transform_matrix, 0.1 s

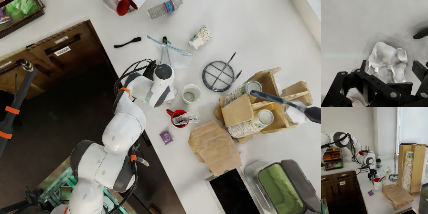R 627 215 29, -2 0 -100, 97 25 -2, 88. Camera 425 4 1460, 9 11 -99, 72 -69 -1
matrix: -0.254 0.967 -0.016 0.627 0.967 0.254 -0.003 0.215 0.002 -0.016 -1.000 0.029; gripper: 0.088

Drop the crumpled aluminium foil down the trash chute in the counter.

matrix: -0.260 0.966 -0.003 0.626 0.966 0.260 -0.001 0.214 0.000 -0.003 -1.000 0.019
